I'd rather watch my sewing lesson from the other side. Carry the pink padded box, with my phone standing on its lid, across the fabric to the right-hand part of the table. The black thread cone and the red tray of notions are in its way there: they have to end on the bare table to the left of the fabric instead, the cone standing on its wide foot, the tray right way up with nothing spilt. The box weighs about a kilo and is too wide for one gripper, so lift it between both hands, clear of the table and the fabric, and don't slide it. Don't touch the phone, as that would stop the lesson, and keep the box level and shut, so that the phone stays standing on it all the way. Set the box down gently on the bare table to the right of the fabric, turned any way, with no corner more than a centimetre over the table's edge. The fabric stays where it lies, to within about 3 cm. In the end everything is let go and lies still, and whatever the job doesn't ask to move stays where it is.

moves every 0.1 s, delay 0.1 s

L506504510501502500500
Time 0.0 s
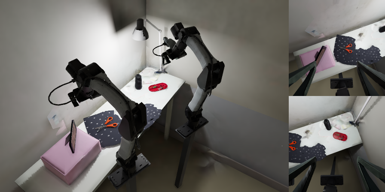C542 R537666514472588538579499561098 L430667431473588539581499558098

L512508520502504501500
L521514535504507501500
L525514543507507503500
L529514553510508504500
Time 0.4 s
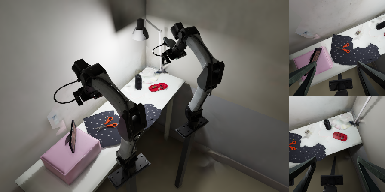C542 R537666514472588538579499561098 L435672438478589541586498551098

L529515560512508505500
L530515566513508505500
L529515569514507505500
L527515572514507505500
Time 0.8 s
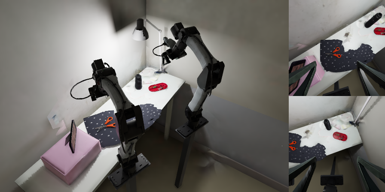C542 R537666514472588538579499561098 L449680456483585550593497537098

L527518574513507504500
L528518574514508504500
L530517574514508504500
L531516574514509504500
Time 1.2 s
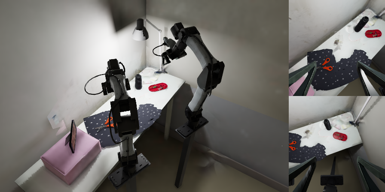C542 R537666514472588538579499561098 L461690477488580558597497524098

L532515575515509503500
L532515575515510503500
L533512576516511503500
L534507578516511503500
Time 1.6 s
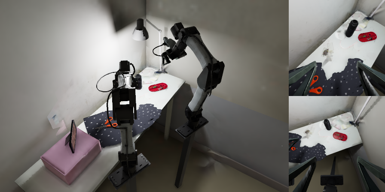C542 R537666514472588538579499561098 L473701497495576565599497511098

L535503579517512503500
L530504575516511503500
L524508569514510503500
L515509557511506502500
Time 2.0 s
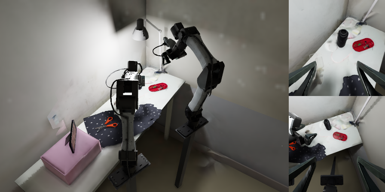C542 R537666514472588538579499561098 L484710519500570572600499500098

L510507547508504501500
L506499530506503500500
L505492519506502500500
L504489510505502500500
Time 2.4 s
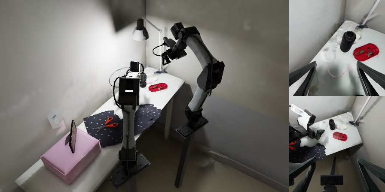C542 R537666514472588538579499561098 L486715531502567575600500497098

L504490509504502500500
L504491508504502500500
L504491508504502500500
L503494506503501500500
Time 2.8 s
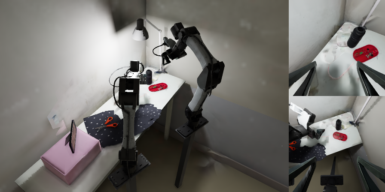C542 R537666514472588538579499561098 L486714532502565576600500497098

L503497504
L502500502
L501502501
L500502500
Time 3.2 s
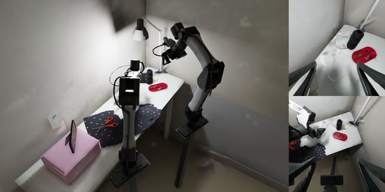C542 R537666514472588538579499561098 L487712533503563577600500496098

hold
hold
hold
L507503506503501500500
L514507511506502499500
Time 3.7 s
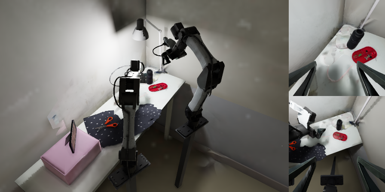C542 R537666514472588538579499561098 L487713533503563577600500496098

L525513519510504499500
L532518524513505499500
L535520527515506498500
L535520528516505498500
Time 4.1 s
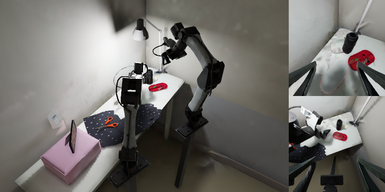C542 R537666514472588538579499561098 L495717539508556583600500491098

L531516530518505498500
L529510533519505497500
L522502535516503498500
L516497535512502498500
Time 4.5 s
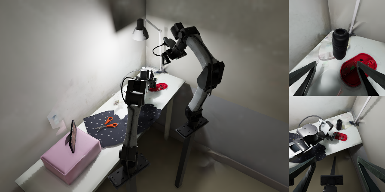C542 R537666514472588538579499561098 L506728548514545588599500485098

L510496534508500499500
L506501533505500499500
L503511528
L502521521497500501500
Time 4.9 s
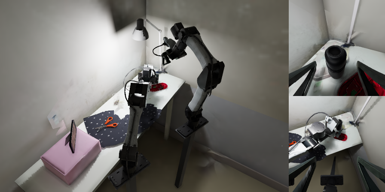C542 R537666514472588538579499561098 L511725561516533593599500483098

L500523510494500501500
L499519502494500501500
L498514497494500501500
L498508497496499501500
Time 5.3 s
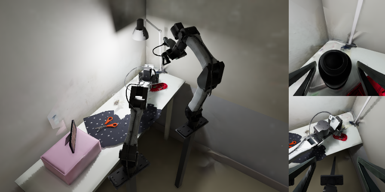C542 R537666514472588538579499561098 L511729565516534593599500483098

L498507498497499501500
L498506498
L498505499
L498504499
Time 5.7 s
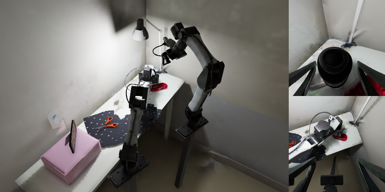C542 R537666514472588538579499561098 L511730565516536592599500483098

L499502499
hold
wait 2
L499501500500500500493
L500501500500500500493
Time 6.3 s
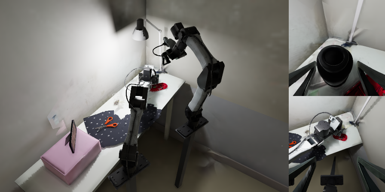C542 R537666514472588538579499561098 L511730564515537592599500483097

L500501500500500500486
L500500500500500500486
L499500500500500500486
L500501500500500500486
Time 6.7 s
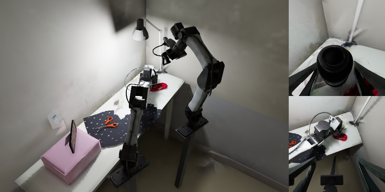C542 R537666514472588538579499561098 L511730564515537592599500483078

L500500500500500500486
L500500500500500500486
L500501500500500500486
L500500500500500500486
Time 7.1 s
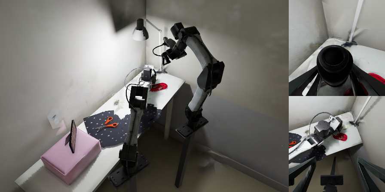C542 R537666514472588538579499561098 L511730564515537592599500483058

L500500500500500500486
L500500500500500500486
L500501500500500500486
L500500500500500500493
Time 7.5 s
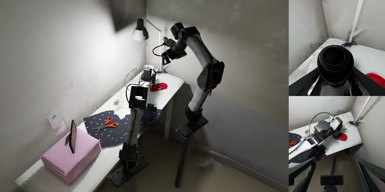C542 R537666514472588538579499561098 L511730564515537592599500483049

L500501500500500500493
L500493500500500500493
L500485500
L499473498
L498462496
L495452488
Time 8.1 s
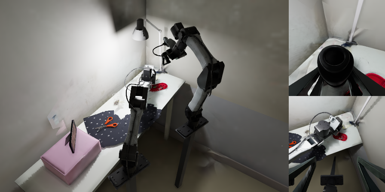C542 R537666514472588538579499561098 L511730564515537591599500483049

L492442481
L487434470504500499490
L485429464507501498490
L481430460509501498490
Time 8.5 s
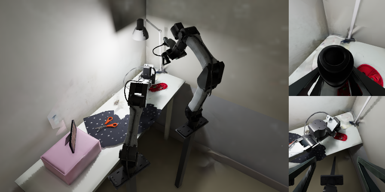C542 R537666514472588538579499561098 L510726556515545588599501483049

L478431461510500498490
L479435466511500498490
L483439469511501498490
L491449482511502498490
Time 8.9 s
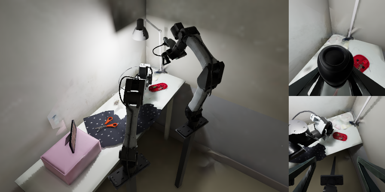C542 R537666514472588538579499561098 L503716542514545588599501484049

L496459492510502498490
L499466500509502498490
L499471500507501499490
L499471500507501499490
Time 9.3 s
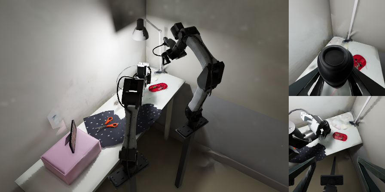C542 R537666514472588538579499561098 L501711539514542589599500484049

L499471500507501499490
L499473500507501499490
L499477500506501499490
L499487500503500499490
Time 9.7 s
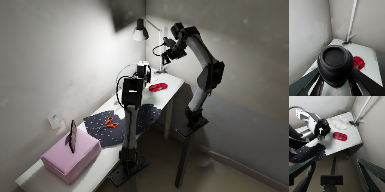C542 R537666514472588538579499561098 L501706539515538591599501483049

hold
L500506500
L500507500
L500506500
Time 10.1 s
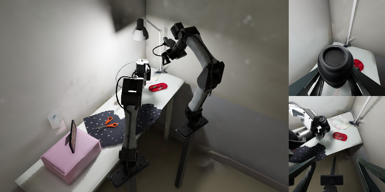C542 R537666514472588538579499561098 L501702539516536592599501483049

L500506500
L500506500
L500506500
L500506500
L500505500
L500504500
L500504500
L501503501
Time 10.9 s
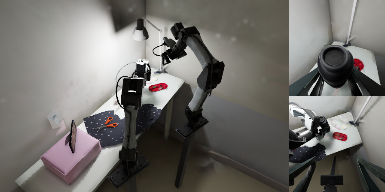C542 R537666514472588538579499561098 L501703539516537592599501483049

L500502501
L500502501
L501502501
L500502501
L492499491500498500490
L483496480500496500490
L467489462500491500490
L454471450503488500490
L444450443508485500490
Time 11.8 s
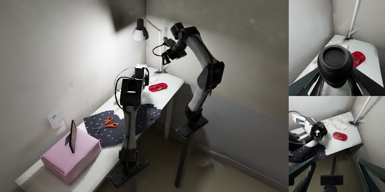C542 R537666514472588538579499561098 L496710530512544589599500486049

L439443441510484501490
L438449438509483501490
L439460436507483501490
L440468434505483501490
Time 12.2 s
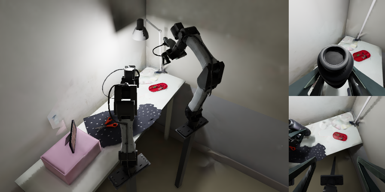C542 R537666514472588538579499561098 L477697511497540592600500503049

L441473432503483501490
L442475431501484501490
L444478430500484500490
L445481429499485500490
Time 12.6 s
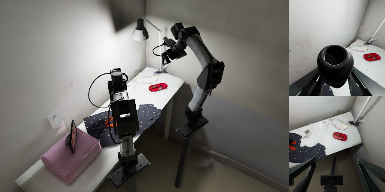C542 R537666514472588538579499561098 L455687490479535591597500523049

L448486429497487500490
L451490429496488499490
L455492430496489499490
L462495428496490499490
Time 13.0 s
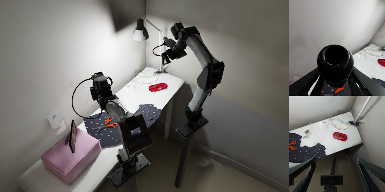C542 R537666514472588538579499561098 L433677467459533585590499544049

L468495426496491499490
L477497423496492499490
L485497421497492499490
L496498424498494499490
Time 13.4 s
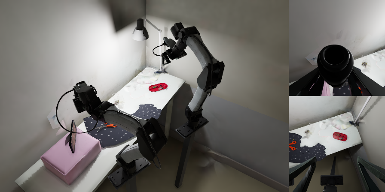C542 R537666514472588538579499561098 L417674440442534574579499561049

L505499429498495499490
L512501437499498499490
L516501443499499499490
L517499447500500500490
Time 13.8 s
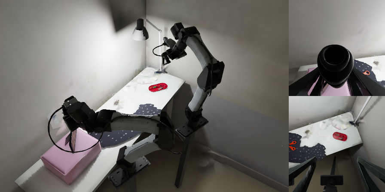C542 R537666514472588538579499561098 L412674411430536562566498575049

L517496450500501502490
L517496452500502502490
L515496453500503503490
L513498453501502502490
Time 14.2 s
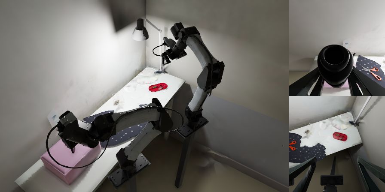C542 R537666514472588538579499561098 L413673387422537551555500584049

L513498454502502503490
L513503450502499504490
L513507446501496506490
L511524459501494506490
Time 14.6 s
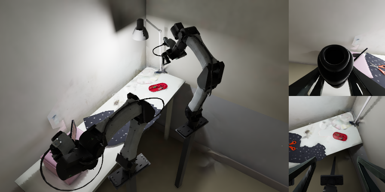C542 R537666514472588538579499561098 L413676363419539543546497589049

L507537472500492506490
L504545492500493506490
L500546498500493506490
L498541499498492506490
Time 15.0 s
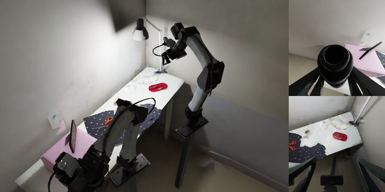C542 R537666514472588538579499561098 L416691353415539535536495593049

L497540497497491506490
L497541496497492505490
L496542495497493504490
L496540494496495504490
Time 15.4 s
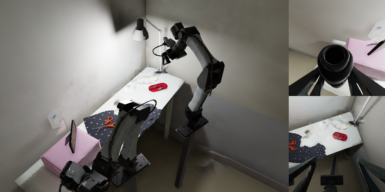C542 R537666514472588538579499561098 L417708354411537527527495596049

L496541495497498504490
L496537497496499504490
L496532498496500504490
L497520499495501505490
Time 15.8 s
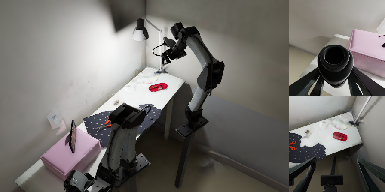C542 R537666514472588538579499561098 L417723353410537524523493597049

L497513499495501505490
L498509501495502504490
L499510504497502503490
L500507505
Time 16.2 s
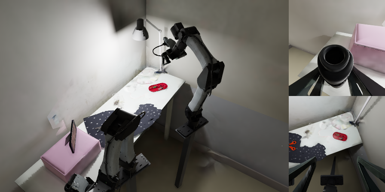C542 R537666514472588538579499561098 L416729351409536522523498597049

L501504507
L501501507
L502501508
L503502509
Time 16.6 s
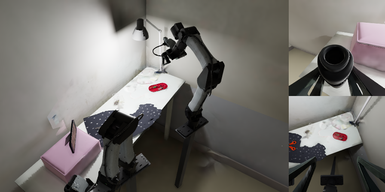C542 R537666514472588538579499561098 L415730350409535521523500597049

L503502509
L502501508
L501500506
L501499505
